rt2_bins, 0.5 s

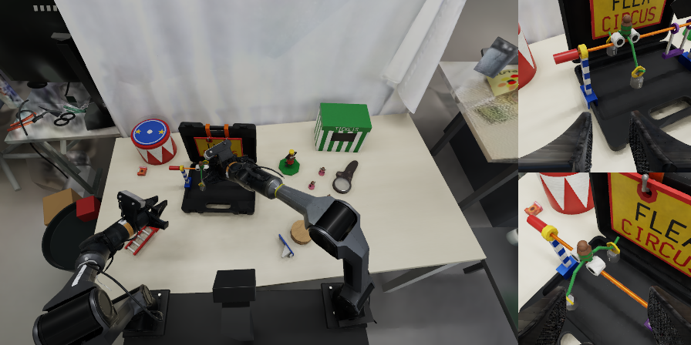R 398 81 202, 58 47 -66, 58 -81 -7, 60. L 286 263 181, 78 -41 -47, -46 -89 0, 28. Camera -112 -33 950, 54 -3 -84, -5 -100 0

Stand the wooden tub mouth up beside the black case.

0 112 73 126 132 160 91 3 128 128 128 128 128 128 180
